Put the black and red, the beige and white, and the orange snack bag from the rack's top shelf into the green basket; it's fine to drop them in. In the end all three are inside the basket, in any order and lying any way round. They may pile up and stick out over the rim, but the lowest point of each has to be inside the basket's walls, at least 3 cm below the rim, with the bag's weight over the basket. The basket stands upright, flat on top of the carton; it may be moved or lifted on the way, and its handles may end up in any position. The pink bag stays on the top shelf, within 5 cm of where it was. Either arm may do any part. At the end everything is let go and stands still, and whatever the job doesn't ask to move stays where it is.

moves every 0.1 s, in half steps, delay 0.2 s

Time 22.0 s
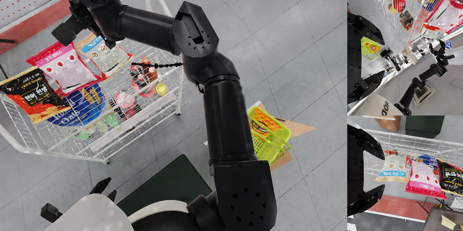C577 R428696370480596518431472567091e511619308 L449708241564497577542418461094e459680136

R490498506502496499500
R495500503
hold
hold
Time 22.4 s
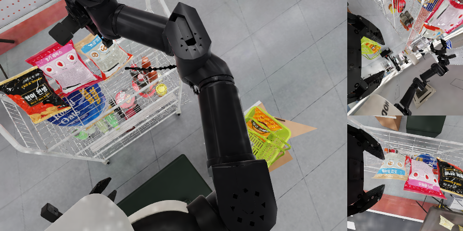C577 R426696371479596519429472565091e508620308 L449708241564497577542418461094e459680136

hold
R498524501500502500500
R498550501
R498564501
R498562504
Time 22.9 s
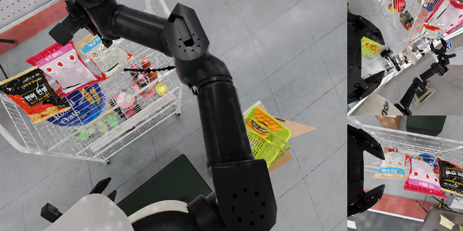C577 R425700371479596519430471565091e507621307 L449708241564497577542418461094e459680136

R516540488496502498500
R539524471494502494500
R545510462494500494500
R545506458
